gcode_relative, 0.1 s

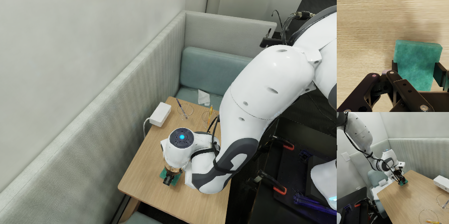R 501 232 42, 4 -3 -100, -15 99 -3, 53. Camera 392 491 801, 32 -57 -76, -84 -54 5

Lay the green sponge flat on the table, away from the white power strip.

G91 G1 X0.4 Y-1.1 Z-7.8 A0.0 B0.0 C0.1 S13.8
